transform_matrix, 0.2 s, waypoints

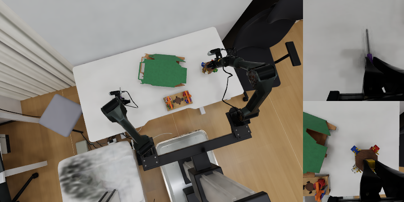R 392 -306 143, 33 0 -95, -1 -100 0, 19. L 367 391 28, 49 -8 -87, -15 -99 1, 13. Camera 42 257 1255, 20 -6 -98, -29 -96 0
right matrix: 0.946 -0.008 0.325 0.392 -0.009 -1.000 0.002 -0.306 0.325 -0.005 -0.946 0.143; gripper: 0.019
left matrix: 0.857 -0.145 0.495 0.367 -0.123 -0.989 -0.078 0.391 0.501 0.006 -0.865 0.028; gripper: 0.013

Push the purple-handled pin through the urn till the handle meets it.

right matrix: 0.943 -0.012 0.333 0.392 -0.012 -1.000 0.000 -0.306 0.333 -0.004 -0.943 0.144; gripper: 0.000
left matrix: 0.835 -0.140 0.531 0.375 -0.120 -0.990 -0.073 0.393 0.536 -0.003 -0.844 0.039; gripper: 0.000
